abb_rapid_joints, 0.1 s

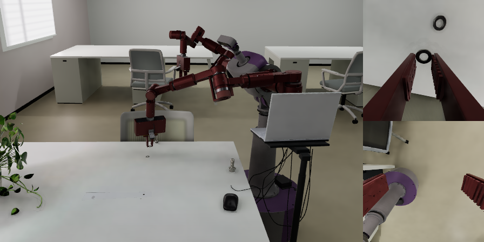R joints 81 24 -10 -117 118 104 56, 289 -415 283, 2 3 -100, -5 -100 -3, 92. L joints 143 -97 -145 -34 -129 63 -122, 664 70 58, 0 -19 -98, 100 1 0, 18. Camera 1087 1738 816, -32 -88 -34, -94 34 0
T_ROB_R: MoveAbsJ [80.9,23.9,-10.4,-116.6,117.6,104.5,55.8], vmax, fine, tool0;
T_ROB_R: g_MoveTo 92.0;
T_ROB_L: MoveAbsJ [142.8,-96.8,-144.8,-33.5,-128.6,62.7,-122.4], vmax, fine, tool0;
T_ROB_L: g_MoveTo 18.1;

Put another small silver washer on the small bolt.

T_ROB_L: MoveAbsJ [137.7,-92.5,-146.0,-46.1,-132.7,55.7,-125.6], vmax, fine, tool0;
T_ROB_L: g_MoveTo 4.4;
